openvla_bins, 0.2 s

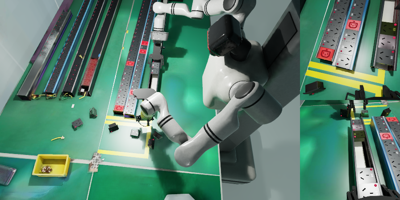R 34 -214 1225, -7 91 41, -99 -10 7, 61. L -31 103 1031, -11 26 96, 99 -3 12, 47. Camera 1014, 0 -51 -86

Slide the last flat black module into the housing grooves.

128 128 128 128 128 128 84 127 129 128 131 117 93 196
